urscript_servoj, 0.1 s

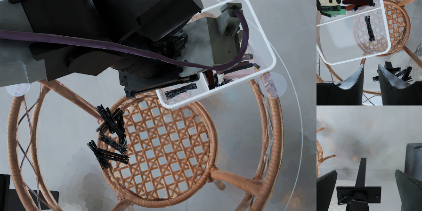R joints -10 85 111 -86 -5 -10, 275 -439 323, 50 0 -87, 2 -100 1, 87. L joints -63 108 90 -49 6 18, 184 27 122, 8 -39 -92, -99 -15 -2, 21. Camera 13 -29 700, 21 9 -97, 2 -100 -9
servoj([-0.1790, 1.4769, 1.9298, -1.5090, -0.0900, -0.1708]) # right
rq_move(0) # right
servoj([-1.0987, 1.8834, 1.5719, -0.8637, 0.1082, 0.3102]) # left
rq_move(193) # left

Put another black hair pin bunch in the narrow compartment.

servoj([-1.1463, 1.8374, 1.5217, -1.0368, 0.1734, 0.8657]) # left
rq_move(191) # left
